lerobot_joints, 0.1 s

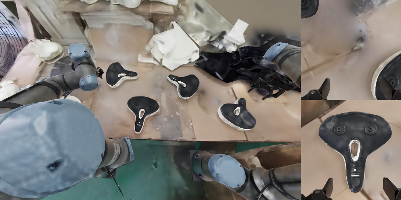R joints -118 -109 -92 -86 93 -172, 406 -650 160, -23 18 -96, 60 80 1, 87. L joints -67 -90 -124 -42 98 -38, 487 409 158, 18 23 -96, 88 -47 5, 87. Camera 51 21 759, 46 1 -89, 3 -100 0
{"right_j1.pos": -117.5, "right_j2.pos": -108.6, "right_j3.pos": -91.8, "right_j4.pos": -86.4, "right_j5.pos": 93.0, "right_j6.pos": -171.7, "right_grip.pos": 100, "left_j1.pos": -66.7, "left_j2.pos": -89.6, "left_j3.pos": -123.5, "left_j4.pos": -42.3, "left_j5.pos": 98.0, "left_j6.pos": -38.3, "left_grip.pos": 100}

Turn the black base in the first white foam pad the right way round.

{"right_j1.pos": -117.5, "right_j2.pos": -108.6, "right_j3.pos": -91.8, "right_j4.pos": -86.4, "right_j5.pos": 93.0, "right_j6.pos": -171.7, "right_grip.pos": 99, "left_j1.pos": -46.8, "left_j2.pos": -79.7, "left_j3.pos": -132.4, "left_j4.pos": -39.7, "left_j5.pos": 88.2, "left_j6.pos": -4.8, "left_grip.pos": 100}
